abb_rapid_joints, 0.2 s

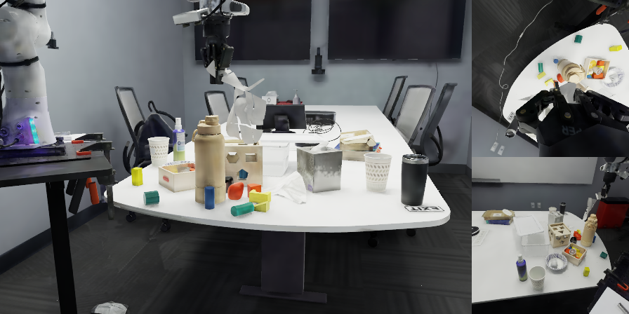R joints -24 10 -10 -118 2 128 -46, 478 -317 368, -1 1 -100, -17 99 1, 25. Camera 21 -1433 403, 41 89 -20, 91 -42 -1
MoveAbsJ [-24.3,9.9,-9.5,-118.1,2.3,127.6,-45.8], vmax, fine, tool0;
g_MoveTo 25.1;

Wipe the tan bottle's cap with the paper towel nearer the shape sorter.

MoveAbsJ [-24.3,5.0,-10.4,-124.3,1.2,129.4,-41.6], vmax, fine, tool0;
g_MoveTo 0.0;
